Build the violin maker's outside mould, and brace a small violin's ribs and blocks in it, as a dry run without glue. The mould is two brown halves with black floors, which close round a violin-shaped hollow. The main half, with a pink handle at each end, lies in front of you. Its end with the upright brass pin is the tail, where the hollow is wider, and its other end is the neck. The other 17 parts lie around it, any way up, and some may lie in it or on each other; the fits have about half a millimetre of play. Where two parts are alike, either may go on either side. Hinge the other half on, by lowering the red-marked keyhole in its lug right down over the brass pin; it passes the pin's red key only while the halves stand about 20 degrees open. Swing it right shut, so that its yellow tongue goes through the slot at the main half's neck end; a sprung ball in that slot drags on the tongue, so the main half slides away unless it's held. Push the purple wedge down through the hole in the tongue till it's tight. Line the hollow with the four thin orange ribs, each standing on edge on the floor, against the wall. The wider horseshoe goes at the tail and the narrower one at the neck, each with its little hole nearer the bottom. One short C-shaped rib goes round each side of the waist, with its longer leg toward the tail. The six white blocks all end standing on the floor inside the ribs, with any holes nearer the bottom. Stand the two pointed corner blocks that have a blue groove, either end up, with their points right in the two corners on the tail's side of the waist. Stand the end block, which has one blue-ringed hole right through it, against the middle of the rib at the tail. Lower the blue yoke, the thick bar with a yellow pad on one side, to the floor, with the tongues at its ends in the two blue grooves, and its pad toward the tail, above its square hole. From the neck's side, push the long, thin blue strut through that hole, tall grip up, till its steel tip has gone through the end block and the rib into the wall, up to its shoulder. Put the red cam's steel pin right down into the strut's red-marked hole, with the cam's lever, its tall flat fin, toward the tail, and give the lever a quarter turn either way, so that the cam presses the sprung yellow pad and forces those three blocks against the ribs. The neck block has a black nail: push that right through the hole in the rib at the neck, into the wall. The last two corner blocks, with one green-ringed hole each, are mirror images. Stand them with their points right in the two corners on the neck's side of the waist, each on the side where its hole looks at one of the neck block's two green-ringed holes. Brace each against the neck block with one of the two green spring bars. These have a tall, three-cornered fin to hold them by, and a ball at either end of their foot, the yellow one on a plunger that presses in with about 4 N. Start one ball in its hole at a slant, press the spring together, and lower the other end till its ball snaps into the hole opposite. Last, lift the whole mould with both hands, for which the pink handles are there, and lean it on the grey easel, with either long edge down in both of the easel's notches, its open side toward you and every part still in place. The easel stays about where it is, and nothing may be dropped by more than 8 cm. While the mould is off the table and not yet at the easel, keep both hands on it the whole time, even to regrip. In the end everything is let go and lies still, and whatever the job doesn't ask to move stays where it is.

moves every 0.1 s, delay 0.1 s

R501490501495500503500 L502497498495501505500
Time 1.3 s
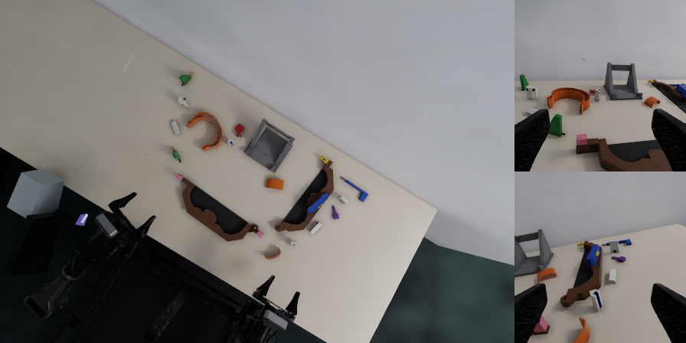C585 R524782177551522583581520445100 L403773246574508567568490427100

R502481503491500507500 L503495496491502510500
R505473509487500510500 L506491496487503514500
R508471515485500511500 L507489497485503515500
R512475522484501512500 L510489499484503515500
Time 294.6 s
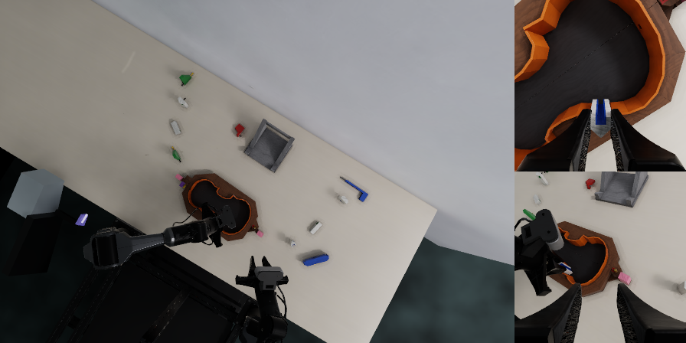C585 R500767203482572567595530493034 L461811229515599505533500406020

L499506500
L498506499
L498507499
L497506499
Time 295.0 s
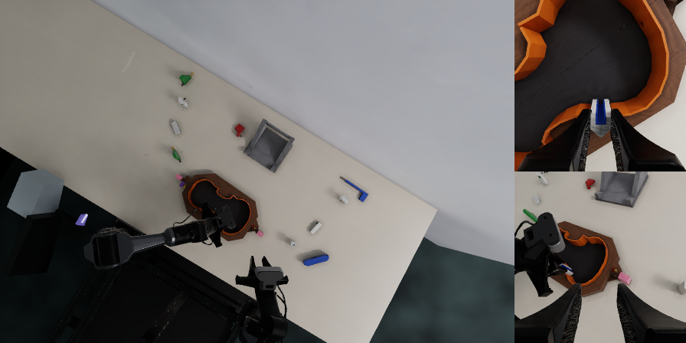C585 R500767203482572567595530493034 L461813229515599505533500406020

L497505499
L497503499
L497502498
L497502498
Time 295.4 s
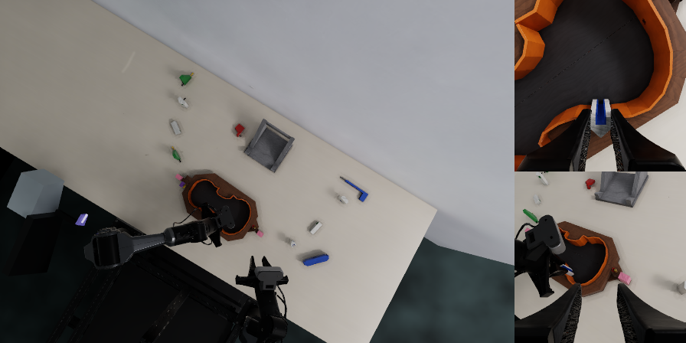C585 R500767203482572567595530493034 L460814229516599505533500406020

L497503498
L497502499
L498502499
L498502499
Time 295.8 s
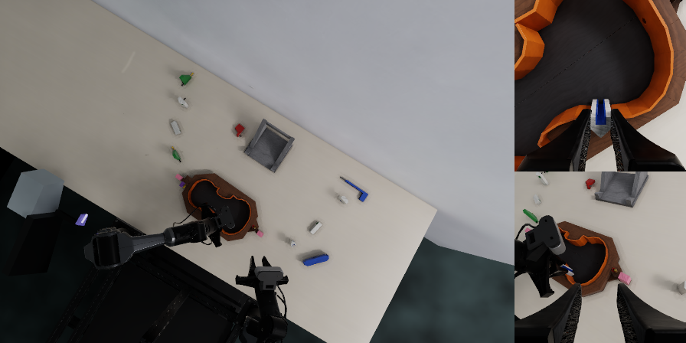C585 R500767203482572567595530493034 L460815229516599506533500406020

L498501499
L498501499
L498502499
L498502499
L498502499
L498501499
L498501499
L498501499
L498501499
L498502499
L498501499
L498501499
L498501499
L498501500
L498501500
L498501499
L498501499
L498501500
L498501500
L498501499
L498501499
L498501500
L498501500
L498501499
L499501500
L500500500500500500490
hold
hold
L499500500500500500519
L499500500500500500519
L499500500500500500516
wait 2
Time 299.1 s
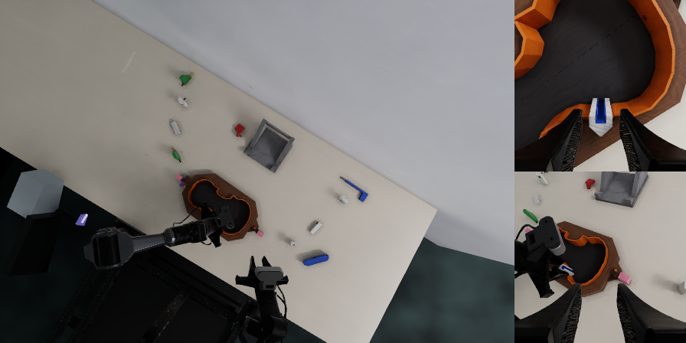C585 R500767203482572567595530493034 L460815229516599506533500406038

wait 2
L501496500
L501494500
L499490499
L499485499
L498479498
L498475498
L499476499
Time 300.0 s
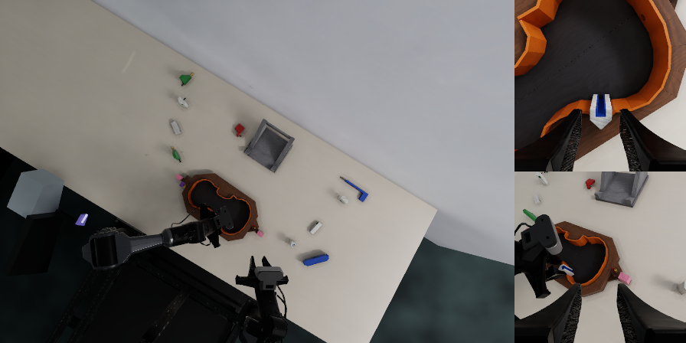C585 R500767203482572567595530493034 L459812229515599506533500406038

L500479499
L501485499
L502489500
L503491500
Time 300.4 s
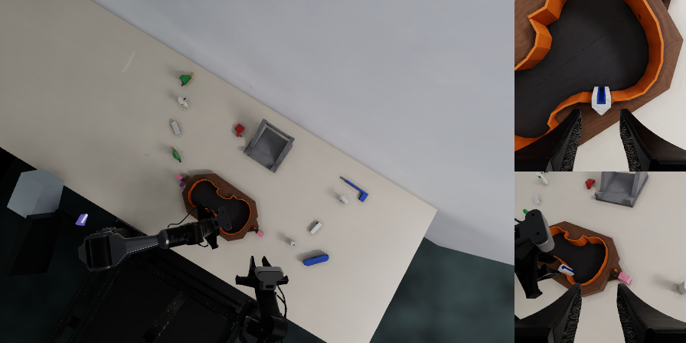C585 R500767203482572567595530493034 L458808228515599506533501406038

L503492500
L503492500
L503492500
L503492500
L503492500
L503493500
L502496500
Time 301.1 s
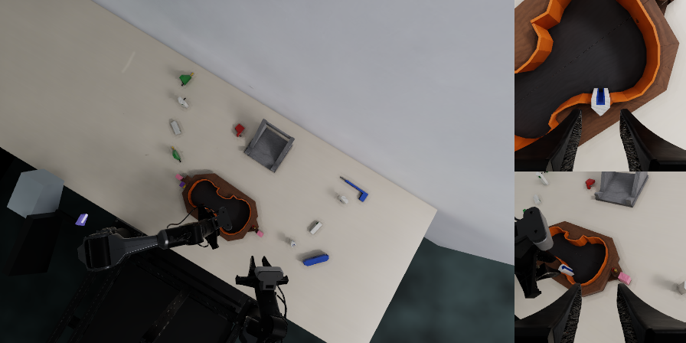C585 R500767203482572567595530493034 L459807228516599506533500406038

hold
hold
hold
hold
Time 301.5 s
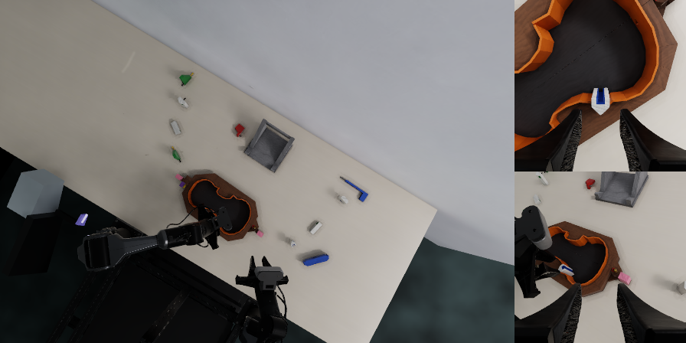C585 R500767203482572567595530493034 L459807228516599506533500406038

hold
R507504501499498497500 L496493505499499499500
R514508503497497494500 L493487509498497498500
R523516506494494491500 L487478515497496496500
R529522508492492489500 L481474521496494494500
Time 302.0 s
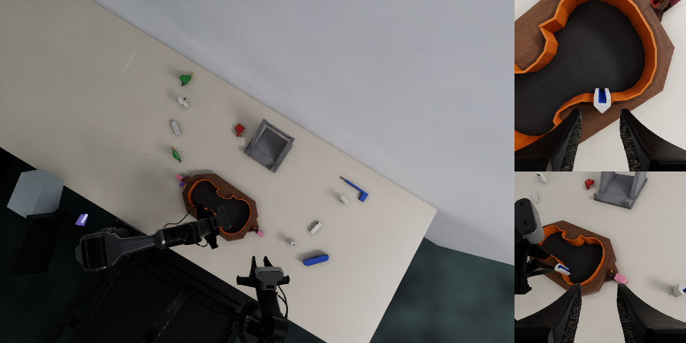C585 R502768203484573566596526495034 L459803230519598506535499406038

R526520508493492490500 L481479518496496495500
R525521506493491491500 L478480517496496495500
R526522506493491491500 L476479517496495494500
R529524506493490491500 L473476519496494492500
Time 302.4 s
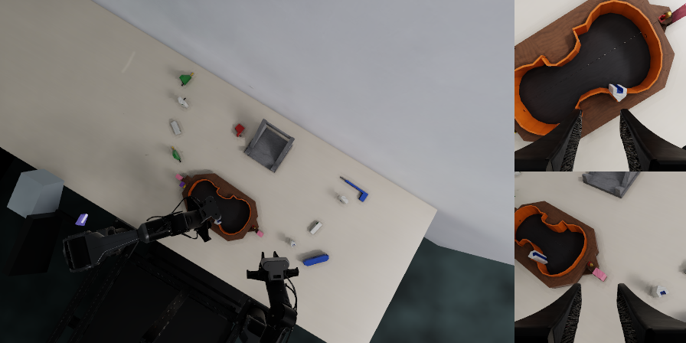C585 R510776205486580558599516502034 L453794236526597503541492409038

R521517505495493494500 L480484513497496495500
R521518504495493494505 L479485511498496494500
R523521504495492493505 L475483511498496493500
R528526504493490492500 L470477514498495490500
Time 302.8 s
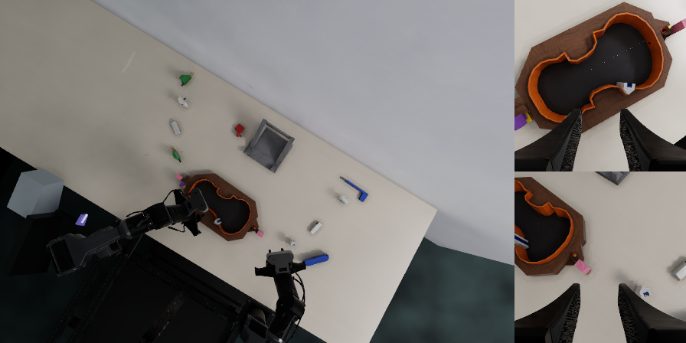C585 R516781206486584552599510510036 L448787241533594503545487412038

R522519503495493494500 L479484510498496493500
R522521501495492495500 L478484508499496492500
R524525500494490495500 L475483507500496490500
R526530499493489495500 L470480509501495489500
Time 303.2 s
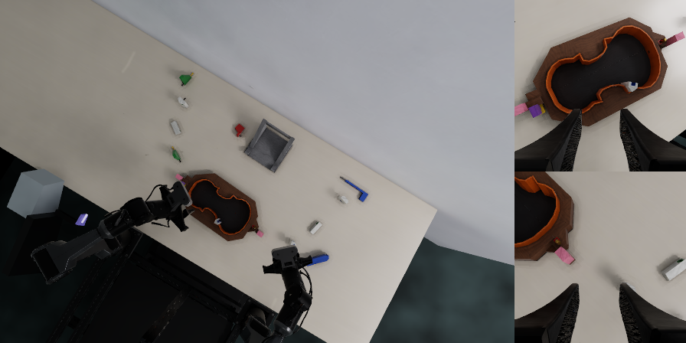C585 R523790207487588545598504521038 L439778245544590505549481415038

R525531498494489495500 L472481507502495488500
R522528497495490496500 L475484504503495490500
R519524497496491497500 L479488502503496491500
R516520498496492498500 L483491502502497493500
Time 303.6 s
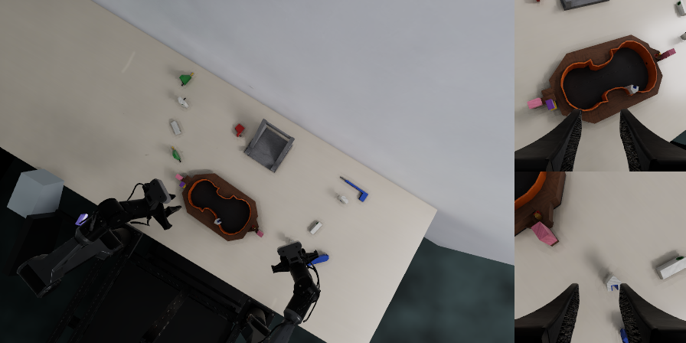C585 R529799206486592537594501533038 L430770248555583511552477418038

R513515498497494498500 L488495501501498495500
R510513499497496499500 L490498500501498495500
R508511499498497499500 L491500500501498496500
R507511499498498500500 L491500500502498496500
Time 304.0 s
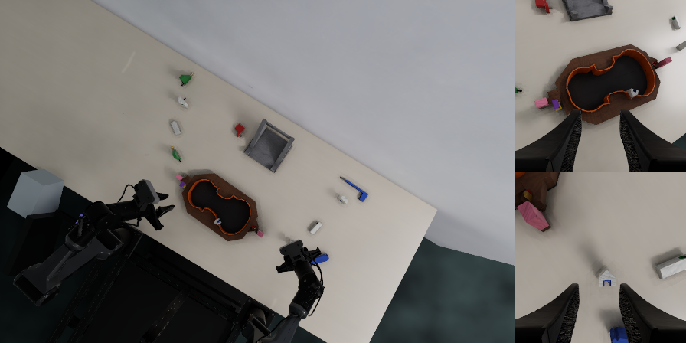C585 R532804205485593533592500540038 L426767249560578515553476419038

R507510499498498500500 L492500501502498496500
R507510498498498500500 L492500501502498496500
R507510498498498500500 L493500502502498496500
R506508499 L494500502502498496500
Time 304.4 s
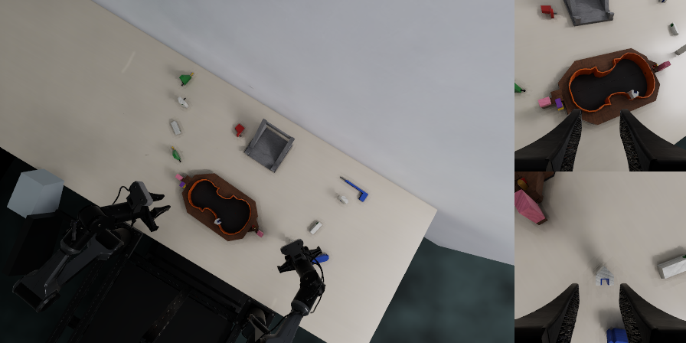C585 R533807205485594531590500543038 L423765248563575519553475419038

R505506499 L497501502501499498500
R504503500 L499503501
R503502500 L500503501
R503502500 L500503501
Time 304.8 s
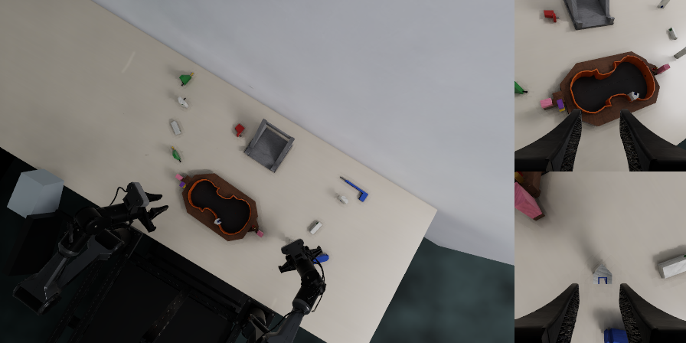C585 R534809205485594531590500544038 L422765248565574520553475419038

R503502500 L500503502
R503502500 L500504502
R503501500 L500504502
R503501500 L500504501
R502501499 L500503501
L500503502
L500504502
L500504501
L500504501
L500503501
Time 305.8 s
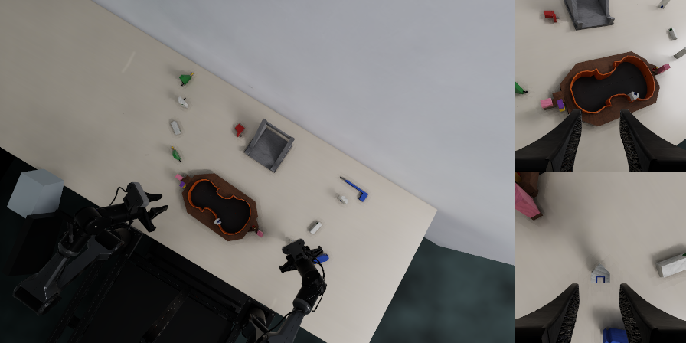C585 R535809205485594531590500543038 L422765248565574520553475419038

L500504502
L500504502
L500504501
L500503501
L500504502
L500504502
L500504501
L500504501
L500504501
L500504501
L500504502
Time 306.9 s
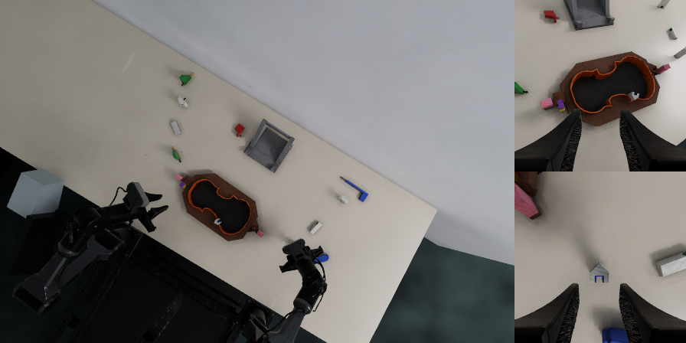C585 R535809205485594531590500543038 L422765248565574520553475419038

L500503502
L501501502
L501501502
L501501502
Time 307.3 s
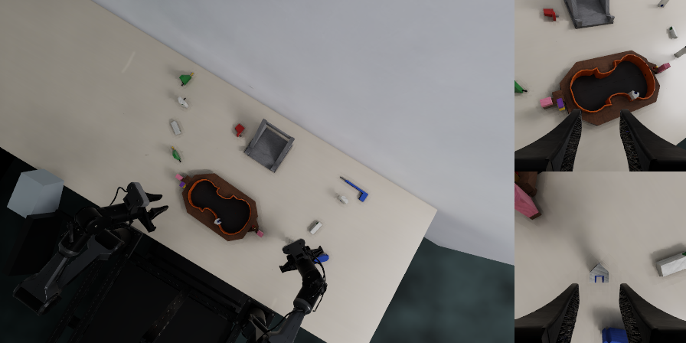C585 R535809205485594531590500543038 L422765248565574520553475419038

R498505503500499500500 L501501502
R497510504 L501501502
R496512505 L500501502
R496511505 L500501503
R494511505 L500501503
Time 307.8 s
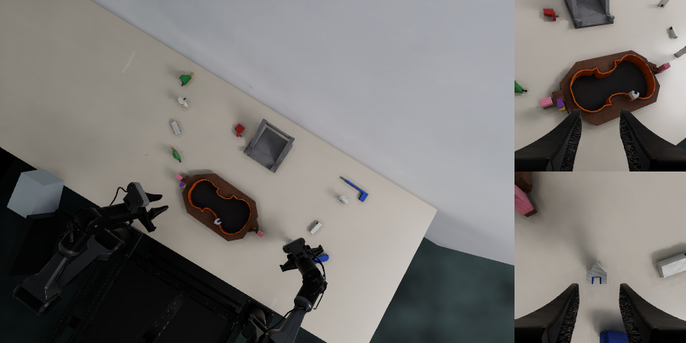C585 R536811205485594530590500544038 L422766248565574520553475419038

R493510504 L501500502
R493509503 L501500502
R493508503 L501501502
R493509504 L501501502
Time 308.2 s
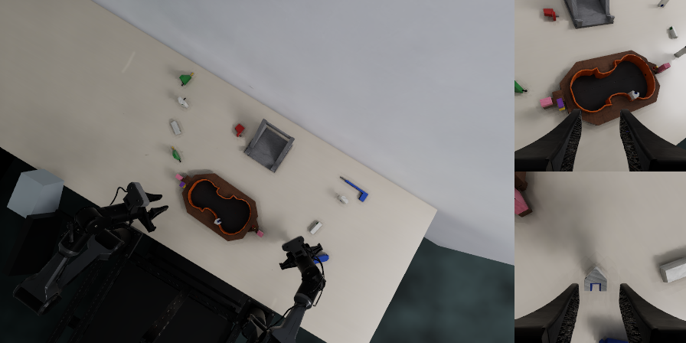C585 R535814206485594530590500544038 L422766248565574520553475419038

R494507503 L501500502
R494504502 L500500502
R494502501 L500500503
R494502501 L500501503
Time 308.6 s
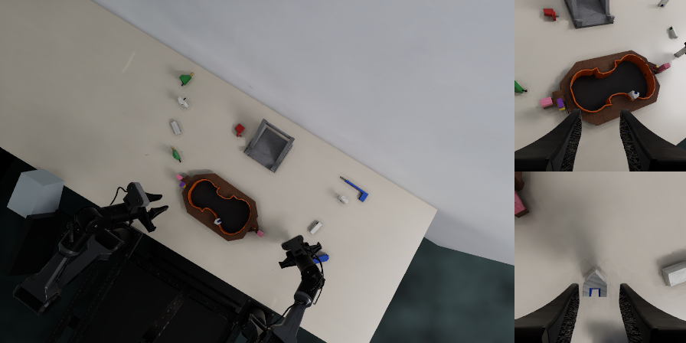C585 R535815207485594530590500544038 L422766248565574520553475419038

R495502500 L501500502
R495502500
R494502500
R494502500 L501500502
R495502500 L501501502
R495501501 L501500502
R495501501 L501500502
R495501501 L500500502
R495501501 L500501502
R495501501 L501501502
R495501501 L501501502
R495501500 L501500502
R497501500 L500500502
L500500502
L501501502
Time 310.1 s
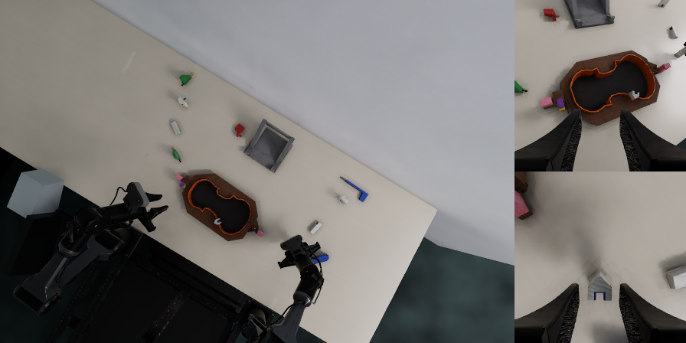C585 R534816207484594530590501544038 L422765248565574520553475419038

L501501502
hold
L500501502
L501500502
L501500502
hold
R500500500500499500462 L501500502
R500500500500499500462 L501501502
R500500500500499500476 L500501502
R500500500500499500482 L500501502
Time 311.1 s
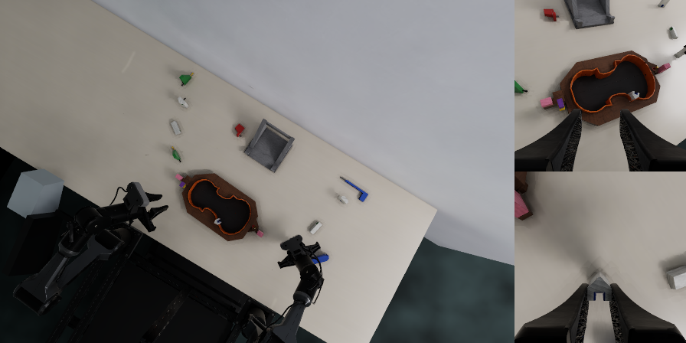C585 R534816207484594530590501544020 L422765248565574520553475419038

R500500500500499500482
R500500500500500500482
hold
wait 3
R496495507
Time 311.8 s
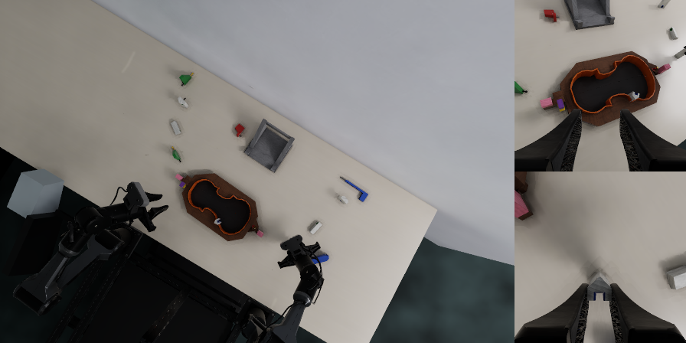C585 R534816207484594530590501544020 L422766248565573520553475419038

R492491514498502501490
R486486524497504501490
R483483530496505500490
R482484528496504500490
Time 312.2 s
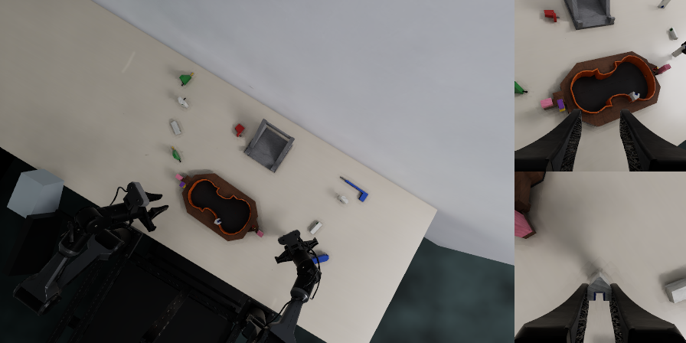C585 R531813213485594530591502542020 L422766249565573520554475419038

R479485527496505499490
R477486527497506499490
R475485529497507499490
R481488522497506499490
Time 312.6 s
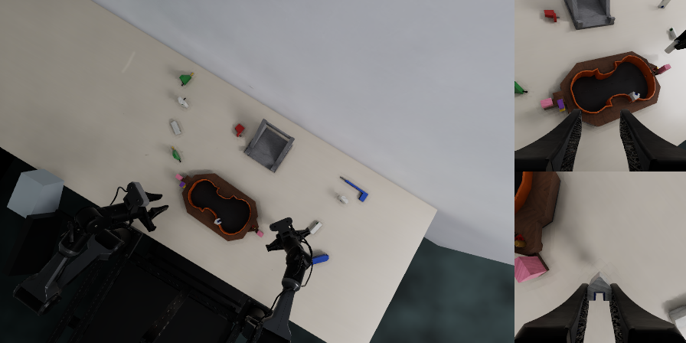C585 R523809223486595527593503536020 L422766249565573520554475419038

R480488521498506499490
R476488522498506498490
R473487525499507498490
R478489520499506498490
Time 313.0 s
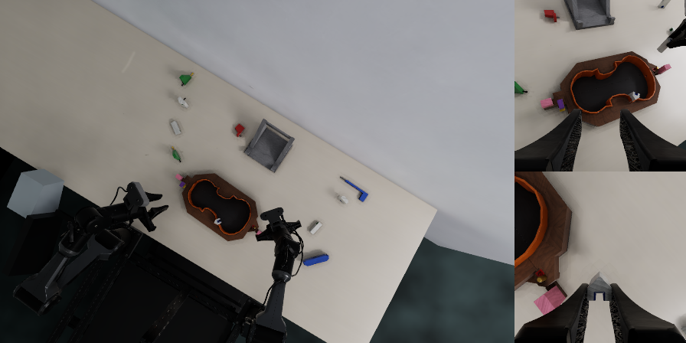C585 R514806230488596525595504530020 L422766249565573520554475419038

R477489519500507498490
R474488519501507498490
R470487522501509498490
R476489518501507498490
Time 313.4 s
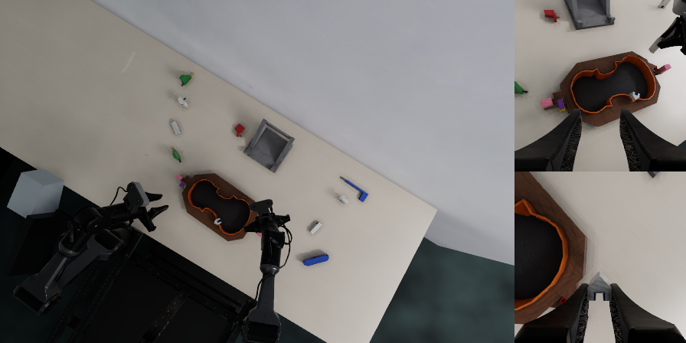C585 R505803236491596526597503523020 L422766249565573520554475419038

R475490516502507498490
R472491516503507498490
R468490518504508498490
R473491516504507499490
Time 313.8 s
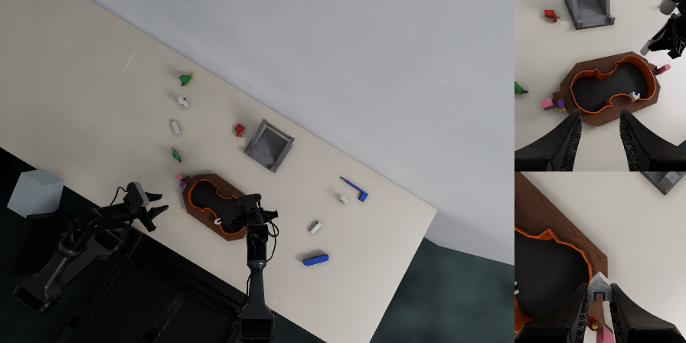C585 R494801241494596527599502515020 L422766249565573520554475419038

R474493515504507499490
R475495513504506500490
R477496513505506500490
R479496513505505500490
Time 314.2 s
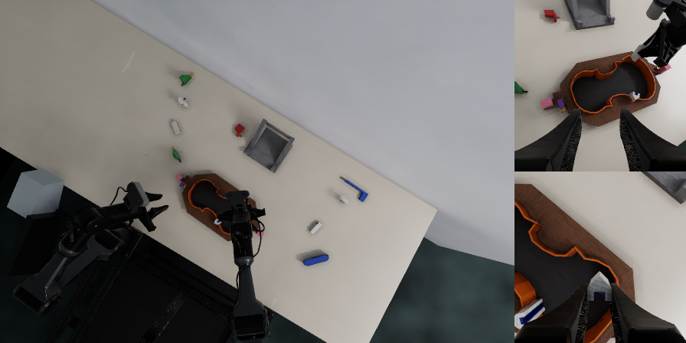C585 R484801244496596529600502508020 L422766249565573520554475419038

R484495512505504499490
R489498510505503499490
R493500509504502499490
R496502508504501499490
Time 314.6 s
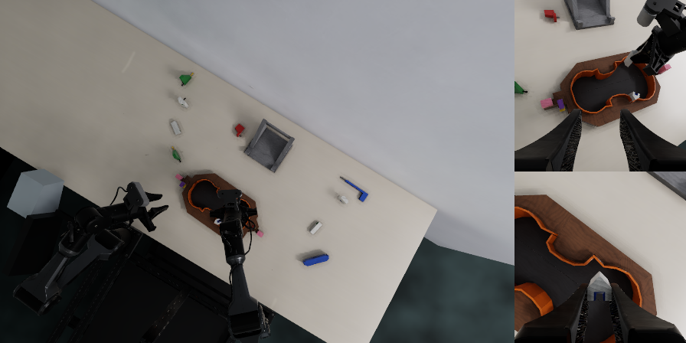C585 R478802246497595532600502503020 L422766249565573520554475419038

R497503506503501499490
R497503505
R497504504
R498504504
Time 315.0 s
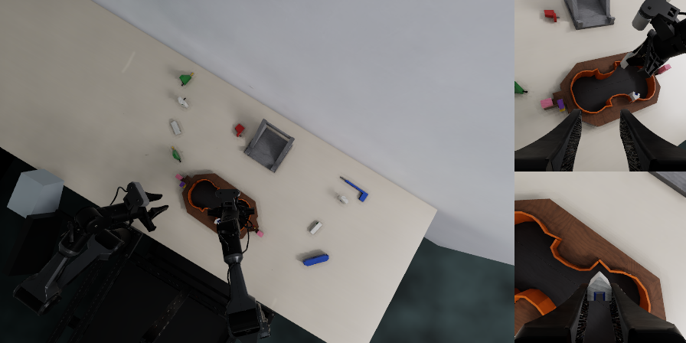C585 R476803247497594533600502502020 L422766249565573520554475419038

R500502504
R501499504
R502497504
R502497503
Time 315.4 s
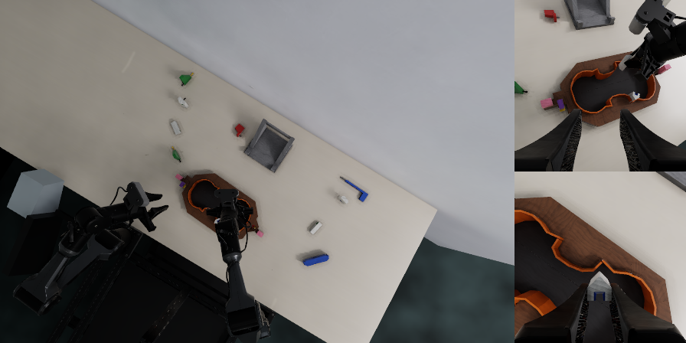C585 R475805247497594533600502502020 L422766249565573520554475419038

R503497503
R503497503
R503497504
R503497504
R503496504
R502497504
R503497504
R503496504
R503497504
R502497504
R502496504
R503497504
R503497504
R503496504
R503497504
R503496504
R503496504
R503497504
R503497504
R503496504
R503496504
R503496504
R503496504
R503496504
R502497503
R501497503
R500497502
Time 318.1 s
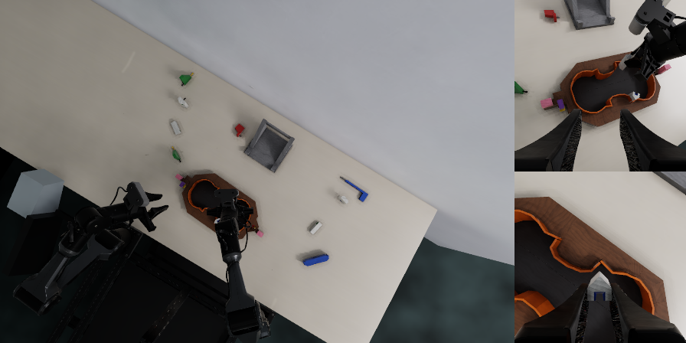C585 R476805247498594534600501502020 L422766249565573520554475419038

R500497502
R500497502
R500497502
R500497502
R500497502
R500498502
R500498501
hold
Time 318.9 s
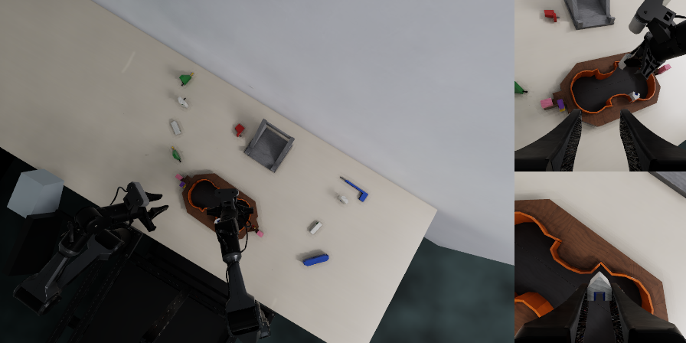C585 R476804248498594534600501502020 L422766249565573520554475419038

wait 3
R501502501501501500490
R502505501
R502508501
R502508499
R501511498
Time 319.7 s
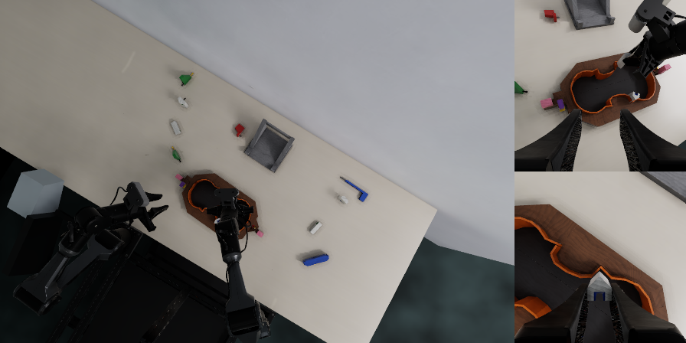C585 R476805249498593536600501502020 L422766249565573520554475419038

R501513497
R501515497
R501515497
R501515498
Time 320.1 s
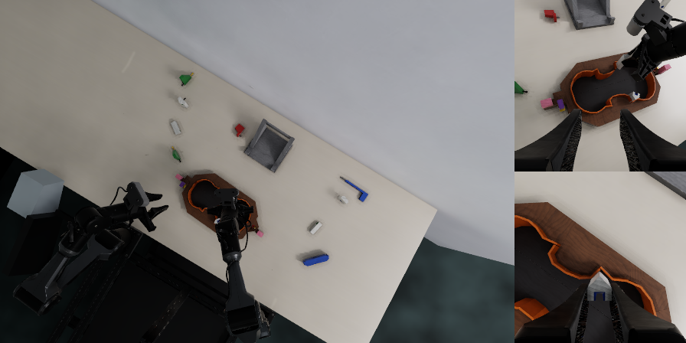C585 R476807249498593537600501502020 L422766249565573520554475419038

R501515498
R501515499
R501515499
R501513499
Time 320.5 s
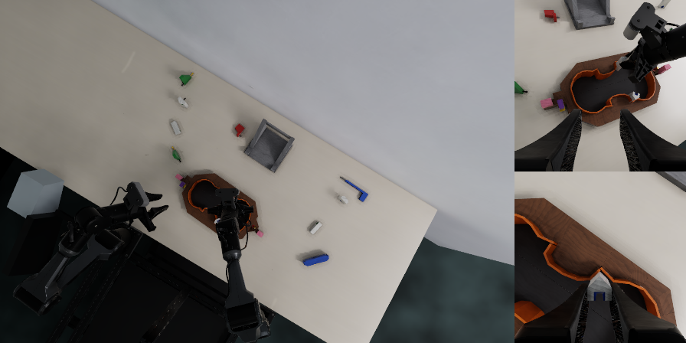C585 R476810249498593536600501502020 L422766249565573520554475419038

R501512501
R501511502
R501510503
R501509504
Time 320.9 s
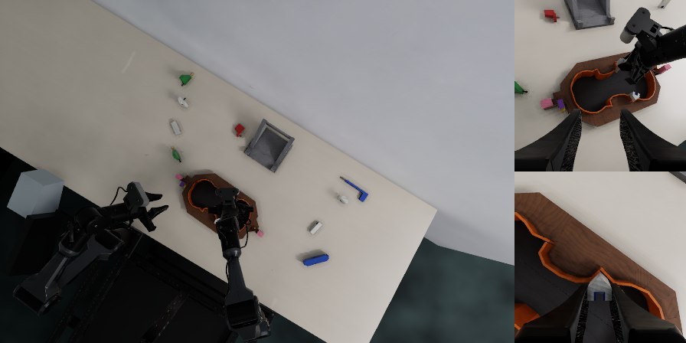C585 R476813249499594535600501502020 L422766249565573520554475419038

R501506504
R501504504
R501503504
R501503503
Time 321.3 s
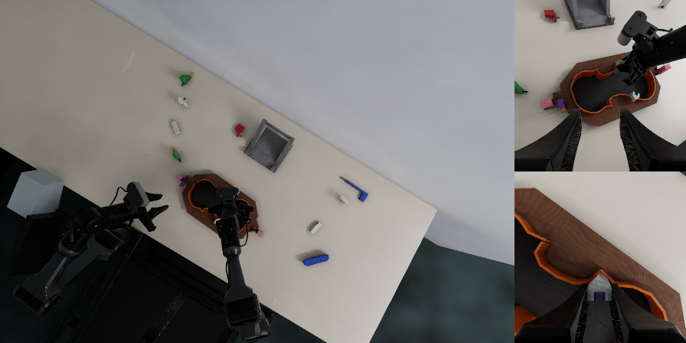C585 R476814249499594534600500502020 L422766249565573520554475419038

R501502503
R501501502
R501501502
R501501502
R501501502
R501501502
R501501502
R501501502
hold
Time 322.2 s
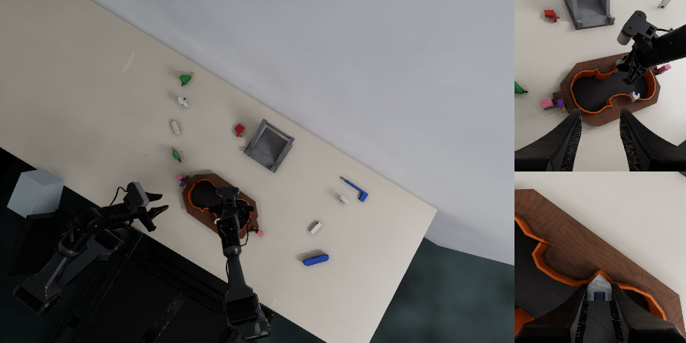C585 R476815250499594535600500502020 L422766249565573520554475419038

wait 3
R500500500
hold
hold
R500500500500500500519
R500500500500500500519
R500500500500500500516
R501501497
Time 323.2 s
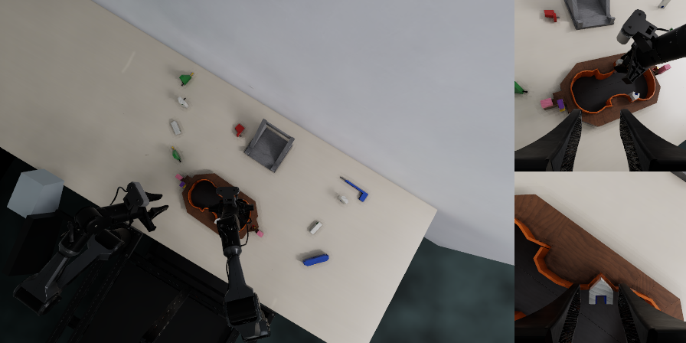C585 R476814251498593537600501502037 L422766249565573520554475419038

R501501496
R502502496
R502502496
R500499495
R499497493
R499493492
R499489491
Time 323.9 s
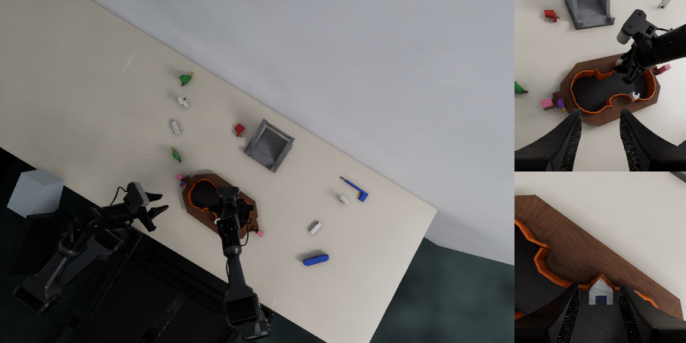C585 R476814251498593536600501502038 L422766249565573520554475419038

R499483489
R499479488
R499481489
R498484490
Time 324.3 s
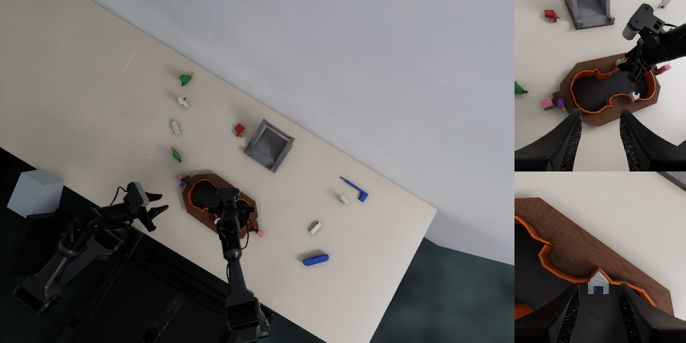C585 R476810249499593536600501501038 L422766249565573520554475419038

R498490492
R497494493
R496495495
R496496496
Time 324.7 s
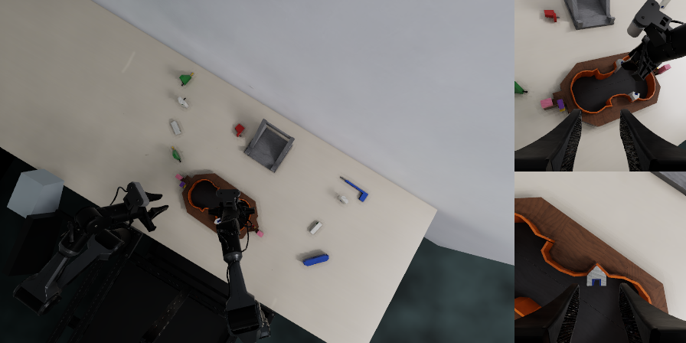C585 R477808248499593536600500501038 L422766249565573520554475419038

R497496496
R497496495
R497496496
R497496496
R507496501500502500500
R517496506501504500500
R528495511501508500500
R538494514502510500500
R533496512501509500500
R534498510501508500500
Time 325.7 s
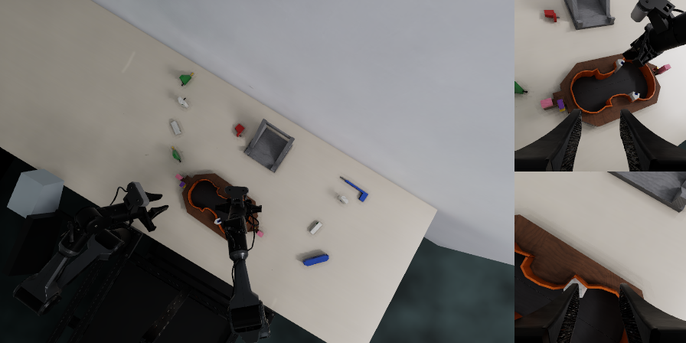C585 R485806251502592538600501493038 L422766249565573520554475419038

R537499510501509499500
R542499510501510499500
R530499507501507499500
R531498506501507499513
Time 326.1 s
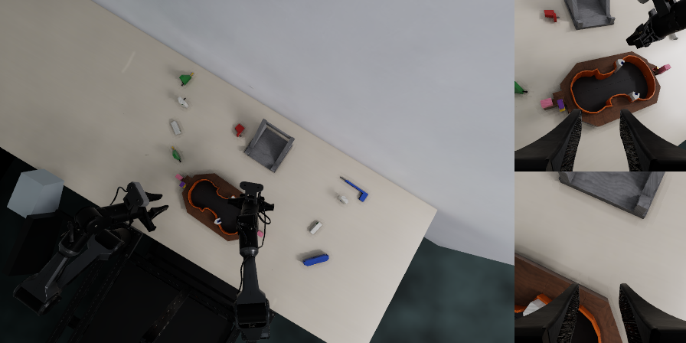C585 R497806255506592539598501483038 L422766249565573520554475419038

R534498506501508499513
R542498508501510499507
R532499505501507499500
R532500503501507499500
